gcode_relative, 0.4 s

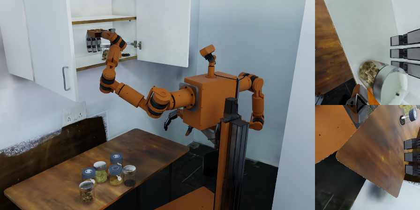R 344 -52 165, -14 10 -98, -99 -5 14, 114, tips -129 -30 147, -224 -160 112, -204 -195 107, -176 -221 95. L 717 370 776, -11 -16 -98, 73 66 -19, 90, tips -130 48 138, -183 151 124, -158 180 122, -128 202 112. Base. Head 28 33. Camera -1213 1284 1128, 77 -54 -34, -58 -82 0

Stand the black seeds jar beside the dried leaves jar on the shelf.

T2 G91 G1 X-0.7 Y27.9 Z14.3 A0.7 B0.1 C0.3 S88.8
T2 M100 (index) 0.9 -0.8 0.3
T2 M100 (middle) 1.1 -0.9 0.5
T2 M100 (ring) 1.0 -0.9 0.5
M100 (base) 0.0 0.0 -0.1
